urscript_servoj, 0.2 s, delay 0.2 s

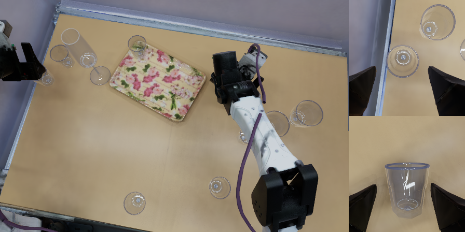R joints 21 138 115 -33 34 41, 557 -166 40, 61 -35 -71, -50 -87 1, 83. L joints 24 111 88 -24 10 11, 470 489 119, 68 12 -73, 17 -99 0, 82. Camera 234 -11 757, 24 4 -97, 16 -99 0
servoj([0.3738, 2.4128, 2.0034, -0.5782, 0.5961, 0.7104]) # right
rq_move(0) # right
servoj([0.4128, 1.9303, 1.5345, -0.4181, 0.1817, 0.1910]) # left
rq_move(4) # left

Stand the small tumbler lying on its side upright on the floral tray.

servoj([0.3690, 2.4168, 1.9632, -0.5273, 0.5953, 0.7079]) # right
rq_move(1) # left
